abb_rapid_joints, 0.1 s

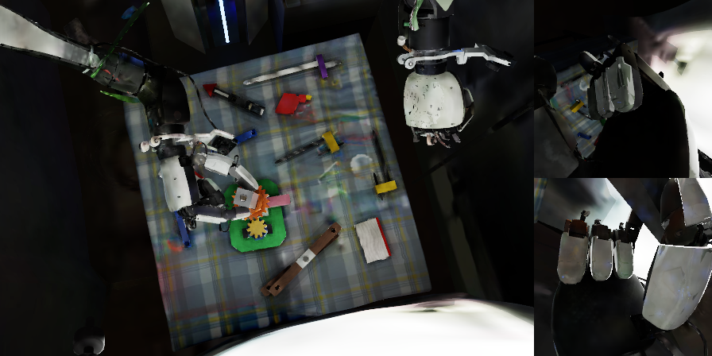R joints -35 -74 54 67 69 -41, 505 -48 150, 50 81 30, -86 49 13, 24, tips 39 99 71, 40 48 77, 22 77 8, 37 76 -6, 51 75 -20. L joints 14 -36 45 49 35 39, 427 316 132, -8 2 -100, 98 -18 -8, 29, tips 45 -96 68, 42 -41 69, 27 -70 9, 41 -69 -5, 55 -66 -17. Camera 666 -52 1104, -19 5 -98, 23 97 0
T_ROB_R: MoveAbsJ [-34.6,-74.1,53.9,67.3,69.3,-41.2], vmax, fine, tool0;
T_ROB_R: g_MoveTo 23.9;
T_ROB_R: Set_thumb [39.4,98.8,71.0];
T_ROB_R: Set_index [40.5,48.5,77.1];
T_ROB_R: Set_middle [21.8,77.4,7.5];
T_ROB_R: Set_ring [37.4,75.9,-5.5];
T_ROB_R: Set_little [51.1,75.0,-19.6];
T_ROB_L: MoveAbsJ [13.6,-35.9,44.8,48.8,34.7,39.3], vmax, fine, tool0;
T_ROB_L: g_MoveTo 29.1;
T_ROB_L: Set_thumb [45.1,-96.5,67.6];
T_ROB_L: Set_index [42.3,-40.6,69.4];
T_ROB_L: Set_middle [26.6,-70.1,8.6];
T_ROB_L: Set_ring [41.1,-68.6,-4.9];
T_ROB_L: Set_little [55.0,-66.2,-17.4];

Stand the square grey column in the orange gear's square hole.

T_ROB_R: MoveAbsJ [-34.6,-74.3,54.1,67.5,69.1,-40.8], vmax, fine, tool0;
T_ROB_R: g_MoveTo 8.2;
T_ROB_R: Set_thumb [39.6,99.0,70.8];
T_ROB_R: Set_index [40.5,48.1,77.3];
T_ROB_L: g_MoveTo 33.9;
T_ROB_L: Set_index [42.3,-41.4,69.2];
